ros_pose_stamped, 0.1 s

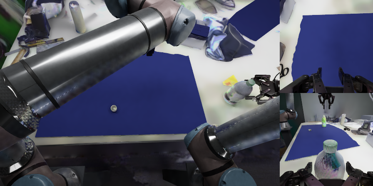R 397 -538 111, 23 86 -46, 96 -26 -1, 87. L 520 -63 260, 0 0 -100, -100 0 0, 46. Camera 69 -2 745, 45 -3 -89, -3 -100 2
right_pose: {position: {x: 0.3966, y: -0.5377, z: 0.1114}, orientation: {x: -0.680, y: -0.517, z: -0.411, w: 0.317}}
right_gripper: {position: 0.0867}
left_pose: {position: {x: 0.5202, y: -0.0628, z: 0.2601}, orientation: {x: -0.707, y: 0.707, z: 0.000, w: 0.000}}
left_gripper: {position: 0.0460}

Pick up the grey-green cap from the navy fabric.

right_pose: {position: {x: 0.3940, y: -0.5511, z: 0.1332}, orientation: {x: -0.681, y: -0.519, z: -0.411, w: 0.314}}
right_gripper: {position: 0.0876}
left_pose: {position: {x: 0.5202, y: -0.0629, z: 0.2603}, orientation: {x: -0.707, y: 0.707, z: 0.000, w: -0.001}}
left_gripper: {position: 0.0461}
